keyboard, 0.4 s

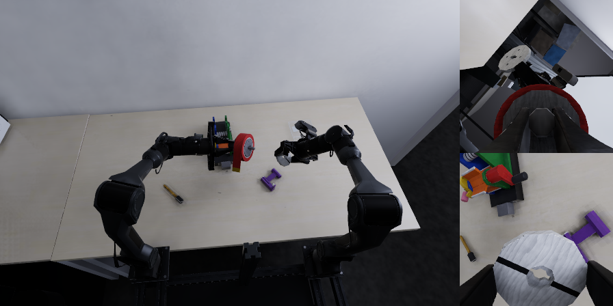R 196 806 503, -56 80 22, 82 57 0, 71. L -1 732 500, 96 21 17, 3 -72 69, 19. Camera 1005, -1 84 54, 100 1 0

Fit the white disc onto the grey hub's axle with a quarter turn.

R> a48 r81 s27 k5 e14 j27 x41 L> x19
